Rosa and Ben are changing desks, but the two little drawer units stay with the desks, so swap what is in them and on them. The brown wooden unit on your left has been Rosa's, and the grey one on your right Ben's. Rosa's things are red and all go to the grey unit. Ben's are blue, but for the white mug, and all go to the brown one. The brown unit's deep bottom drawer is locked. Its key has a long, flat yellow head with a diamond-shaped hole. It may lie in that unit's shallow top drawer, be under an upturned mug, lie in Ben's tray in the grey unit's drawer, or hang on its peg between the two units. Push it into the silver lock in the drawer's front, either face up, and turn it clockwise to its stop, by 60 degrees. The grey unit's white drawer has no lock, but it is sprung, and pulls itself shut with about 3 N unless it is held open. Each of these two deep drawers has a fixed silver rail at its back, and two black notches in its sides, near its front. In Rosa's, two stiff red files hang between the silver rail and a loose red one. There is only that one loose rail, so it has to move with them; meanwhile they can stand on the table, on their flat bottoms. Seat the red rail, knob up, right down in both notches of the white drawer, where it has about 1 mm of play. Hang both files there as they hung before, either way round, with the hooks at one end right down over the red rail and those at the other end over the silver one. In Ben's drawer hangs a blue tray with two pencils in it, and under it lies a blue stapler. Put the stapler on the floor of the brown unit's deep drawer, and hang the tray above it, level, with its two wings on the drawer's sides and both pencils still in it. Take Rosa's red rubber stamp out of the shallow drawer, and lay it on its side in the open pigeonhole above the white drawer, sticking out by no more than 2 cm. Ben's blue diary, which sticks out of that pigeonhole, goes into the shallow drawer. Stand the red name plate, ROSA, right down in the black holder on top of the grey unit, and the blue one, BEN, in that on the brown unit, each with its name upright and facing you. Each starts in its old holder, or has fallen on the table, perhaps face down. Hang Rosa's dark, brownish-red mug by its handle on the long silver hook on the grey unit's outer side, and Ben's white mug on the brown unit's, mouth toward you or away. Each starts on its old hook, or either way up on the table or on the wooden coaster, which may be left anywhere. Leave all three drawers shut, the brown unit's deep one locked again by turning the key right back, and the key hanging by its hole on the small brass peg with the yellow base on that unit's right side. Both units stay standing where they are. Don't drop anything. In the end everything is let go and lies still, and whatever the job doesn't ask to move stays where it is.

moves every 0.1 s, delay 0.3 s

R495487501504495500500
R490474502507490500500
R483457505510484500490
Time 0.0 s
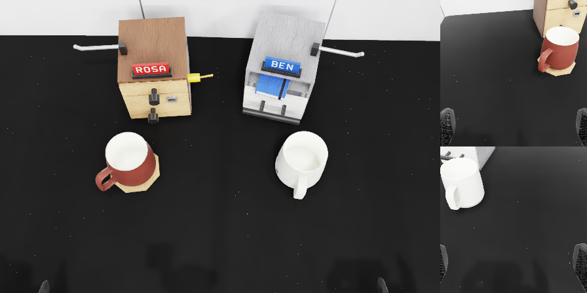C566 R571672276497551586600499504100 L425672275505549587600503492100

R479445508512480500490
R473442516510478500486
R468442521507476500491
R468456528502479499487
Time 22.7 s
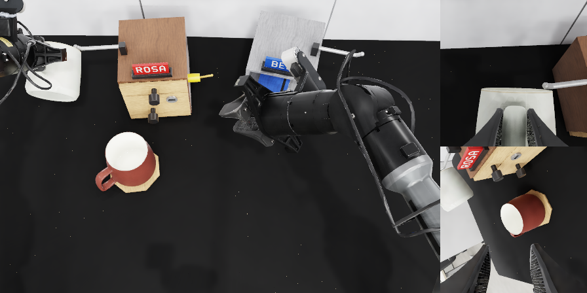C566 R504661335432567530556574462030 L422670374508578562600495493018

L502507533503493503490
L501509527502494503490
L498509518501495503490
L501505511500497503490
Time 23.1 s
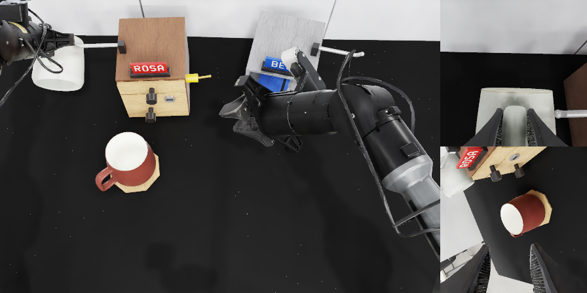C566 R504661335432567530556573462030 L422674383503578562600496501018

L504501506501498503490
L506498504501499503490
L507497504
L505497504
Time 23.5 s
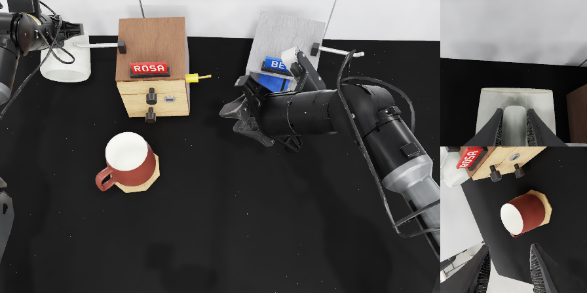C566 R504661335432567530556574462030 L423677389500578562600497505018

L504498504
L504500503
L502500503
L500500503
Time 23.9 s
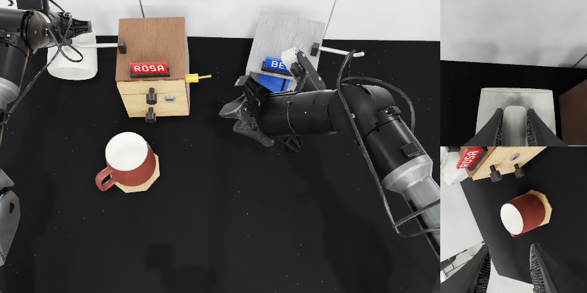C566 R504661335432567530556573462030 L427675389499578562600497505018

L498499503
L497499503
L497499503
L498499503
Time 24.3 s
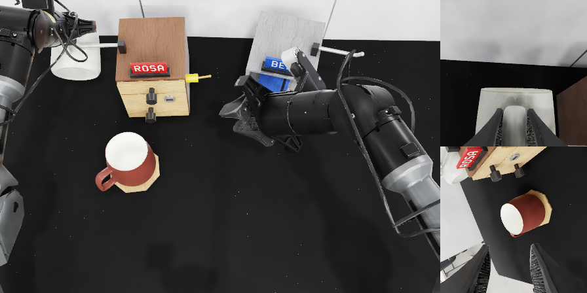C566 R504661335432567530556573462030 L428676389499579562600498505018

L498499503
L499499502
hold
hold
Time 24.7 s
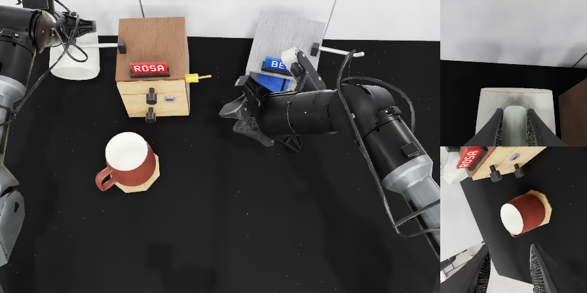C566 R504661335432567530556573462030 L428676390497578562600499505018

hold
hold
hold
L506505502498500500490
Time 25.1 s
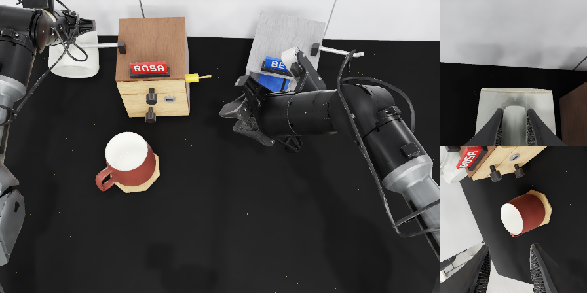C566 R504661335432567530556573462030 L428675390497578563600499505018

L512508505496500500490
L511508504496499500490
L512508500496499500490
L511507498
L510504498
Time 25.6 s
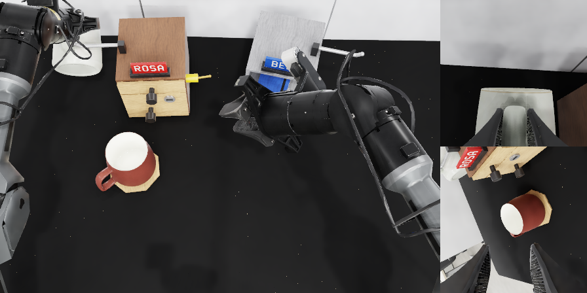C566 R504661335432567530556573462030 L430676392497578562600499505018

L507503498
L506503499
L506503499
L506503499
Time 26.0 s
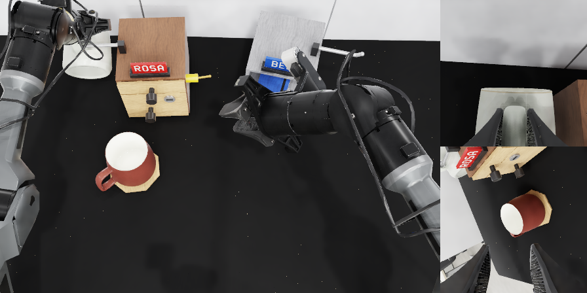C566 R504661335432567530556573462030 L434678392497579561600500506018

L506503498
L504504498
L501505499
L499505499
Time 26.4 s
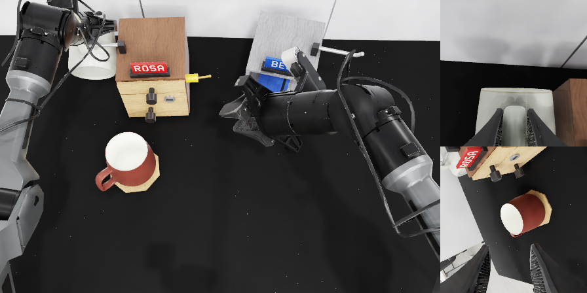C566 R504661335433567530556573462030 L436679392497580561600500506018

L499504499
L499503499
L499503499
L499503499499500501522
